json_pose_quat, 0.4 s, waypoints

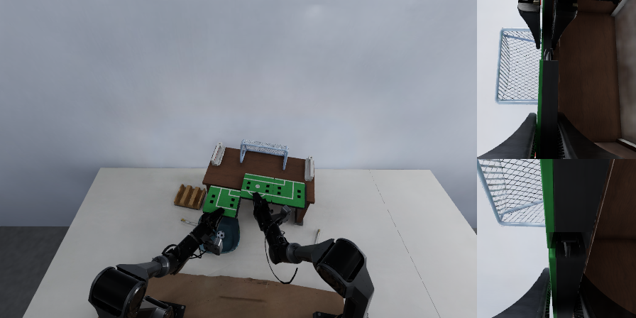R 390 -12 222, 94 35 0, 0 0 -100, 14. L 312 117 222, 82 -58 0, 0 1 -100, 14. Camera -93 33 987, 66 4 -75, 7 -100 1
{"right": {"position": [0.390, -0.012, 0.222], "rotation": [0.580, -0.580, 0.403, -0.406], "gripper": 0.014}, "left": {"position": [0.312, 0.117, 0.222], "rotation": [0.327, -0.322, 0.631, -0.626], "gripper": 0.014}}

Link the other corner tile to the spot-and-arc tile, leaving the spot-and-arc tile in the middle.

{"right": {"position": [0.390, -0.011, 0.222], "gripper": 0.000}, "left": {"position": [0.325, 0.118, 0.221], "rotation": [0.324, -0.323, 0.629, -0.629], "gripper": 0.000}}
